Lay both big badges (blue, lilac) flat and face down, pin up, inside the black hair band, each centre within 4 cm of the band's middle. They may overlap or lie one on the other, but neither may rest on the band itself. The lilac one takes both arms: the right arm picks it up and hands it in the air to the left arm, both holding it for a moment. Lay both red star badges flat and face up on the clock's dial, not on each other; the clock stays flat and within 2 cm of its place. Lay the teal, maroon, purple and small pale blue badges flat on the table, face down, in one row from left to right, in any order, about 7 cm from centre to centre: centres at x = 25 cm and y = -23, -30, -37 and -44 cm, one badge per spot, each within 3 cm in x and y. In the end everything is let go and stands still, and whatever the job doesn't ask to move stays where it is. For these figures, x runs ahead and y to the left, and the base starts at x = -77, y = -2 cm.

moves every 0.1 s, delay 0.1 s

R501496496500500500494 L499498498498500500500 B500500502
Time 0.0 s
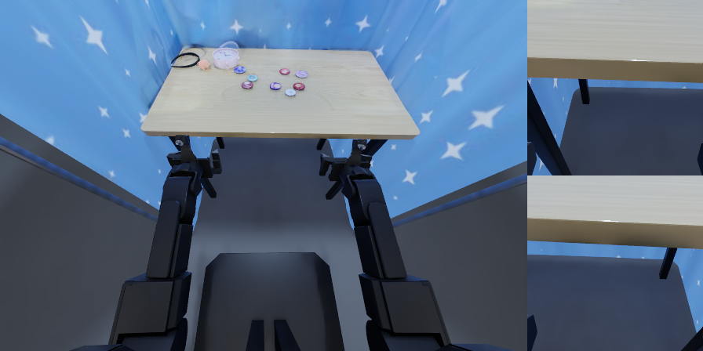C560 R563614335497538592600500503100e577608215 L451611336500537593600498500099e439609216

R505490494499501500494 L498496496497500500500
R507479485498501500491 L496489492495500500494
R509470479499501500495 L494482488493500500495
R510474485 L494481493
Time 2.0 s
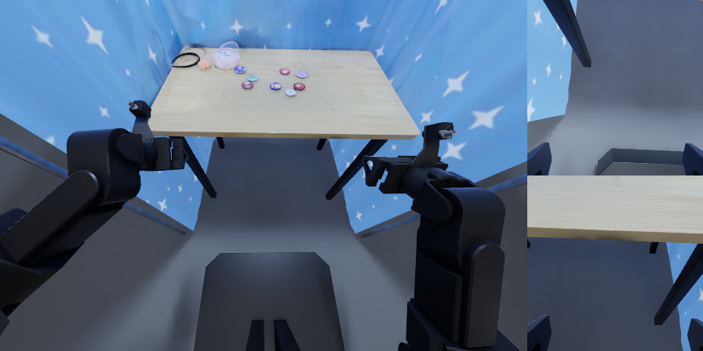C560 R572582308498551586600501502082e587604204 L440589313499587550600498505080e385570245

R503495500 L503489490494502500500e488462520
R503495500 L500491491495503502500e490466515
R503496500 L496491492496502501500
R502498500 L497491493496502501500
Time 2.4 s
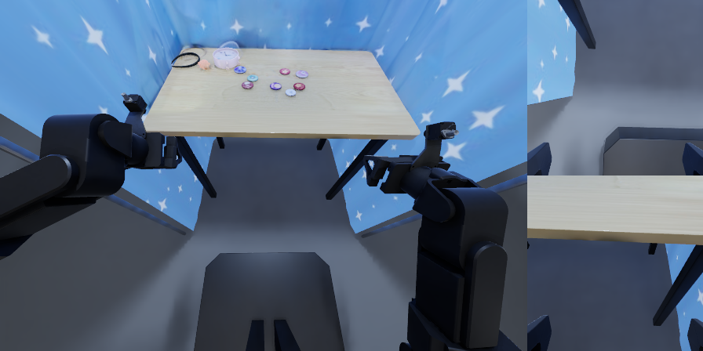C560 R572582308498551586600500502082e588604204 L439585309500591542600499503080e379553254

L498493493496501500500e494477507
L497491496498501501500
L496492493497501502500
Re495501499 L498494492496501501500
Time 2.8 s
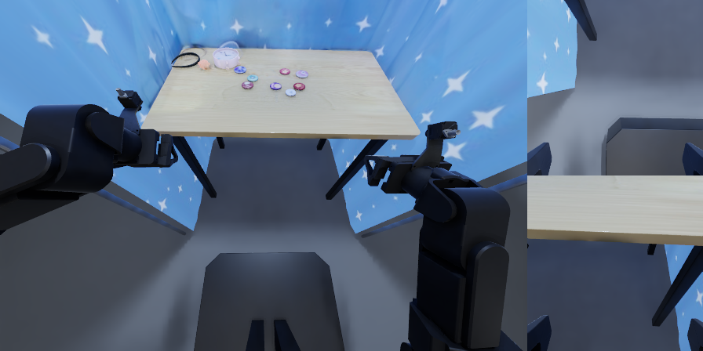C560 R573582308499551586600500502082e588604204 L439583308500593537600500502080e377546256

Re494502499 L499495495
L498497497
R497501500 L500499497e498491502
R497501500 L500499497e498491502
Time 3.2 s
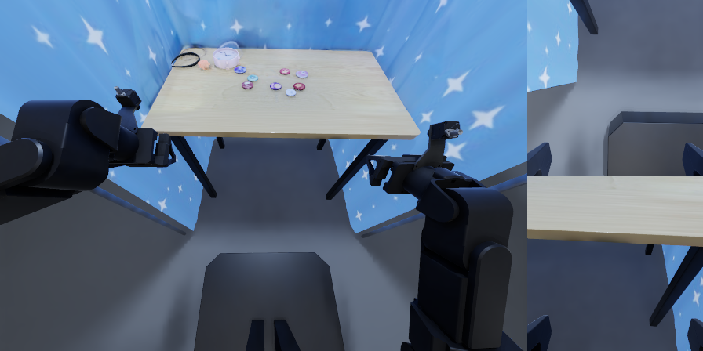C560 R574581308499551586600499501082e588604204 L438582307500594535600500502080e376543257

R498500500 L499497498
L499498498
L499499498
hold
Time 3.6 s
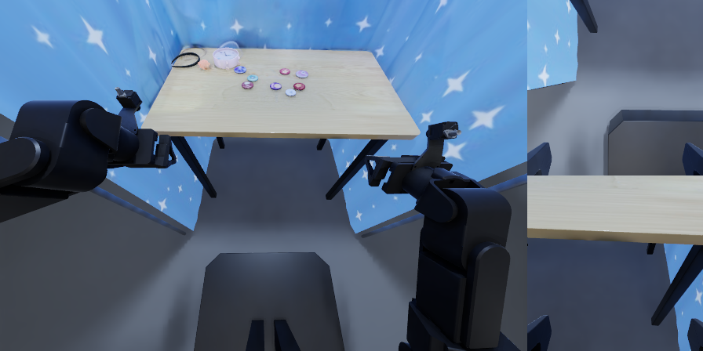C560 R573582308499551586600500501082e587604204 L438582306499594535600500501080e376541257

hold
hold
Le502510495
Le504520489
L501502499e506528485
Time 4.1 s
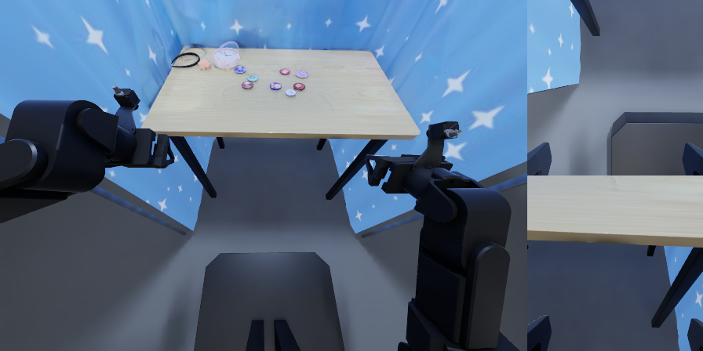C560 R572580309498546589600500502082e586603203 L438582306499593537600501500080e376543255

R502505497495501501500 L502498499497498498500e506519490
R502500497495501500500 L500488501498497499500e505508493
R502491499 L499483502e504503495
R502491497497500499500 L500486501e504505493
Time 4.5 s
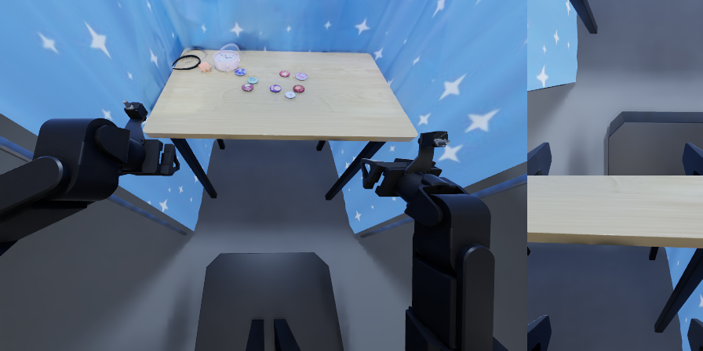C560 R571584311498547588600501501082e583602202 L436587308500593536600500500080e375550255

R502492497496500500500 L500487500e505507491
R502492497496501500500 L500486500e505507492
R501489499 L500484501e504506491
R499487499 L500485500e505507490
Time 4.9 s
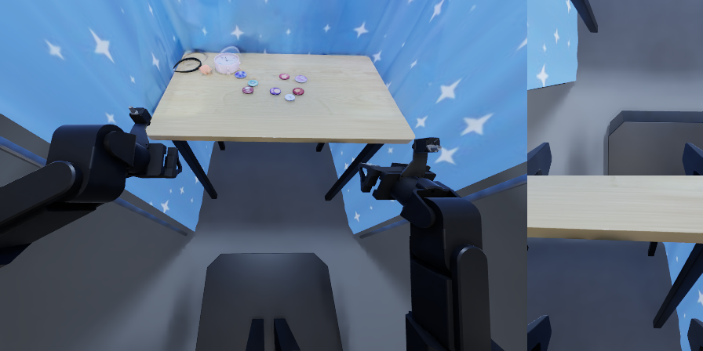C560 R572588310498549587600501502082e584601199 L437589306499594535600500502080e377553250

R499486499 L500484500e505507489
R500484500 L499484499e505506488
R500483500 L500483500e505506489
R500483500 L500484499e505507488
